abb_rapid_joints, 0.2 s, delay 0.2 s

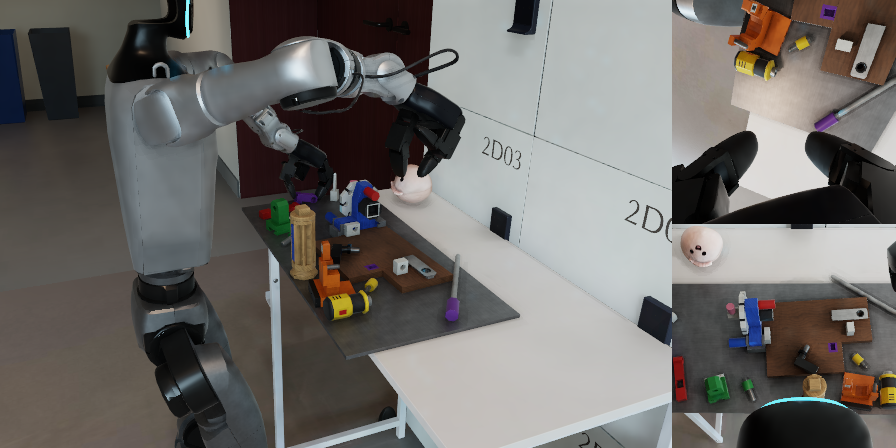R joints -106 -69 100 -13 15 47 30, 331 -163 221, -23 -7 -97, 93 26 -24, 33, tips -16 63 128, -16 106 125, -50 44 59. L joints -70 59 -125 33 -50 3 15, 320 291 23, -18 -27 -95, 98 7 -21, 47, tips 12 55 125, 14 111 132, 46 41 54. Camera -90 -920 514, 34 85 -40, 93 -37 1
T_ROB_R: MoveAbsJ [-106.2,-68.7,100.1,-13.3,15.2,47.1,30.0], vmax, fine, tool0;
T_ROB_R: g_MoveTo 33.4;
T_ROB_R: Set_thumb [-15.8,63.3,127.8];
T_ROB_R: Set_index [-16.4,105.5,125.1];
T_ROB_R: Set_middle [-50.2,43.9,58.5];
T_ROB_L: MoveAbsJ [-69.9,59.4,-125.3,32.8,-50.3,3.0,15.4], vmax, fine, tool0;
T_ROB_L: g_MoveTo 47.1;
T_ROB_L: Set_thumb [12.0,55.0,124.9];
T_ROB_L: Set_index [13.7,111.2,131.7];
T_ROB_L: Set_middle [46.0,40.5,54.2];

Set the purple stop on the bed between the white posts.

T_ROB_R: g_MoveTo 40.2;
T_ROB_R: Set_thumb [-15.8,63.6,127.8];
T_ROB_R: Set_index [-16.2,104.7,124.9];
T_ROB_R: Set_middle [-50.2,43.9,58.4];
T_ROB_L: MoveAbsJ [-81.1,67.6,-125.8,19.3,-52.7,14.2,13.3], vmax, fine, tool0;
T_ROB_L: g_MoveTo 0.0;
T_ROB_L: Set_index [13.7,111.3,131.7];
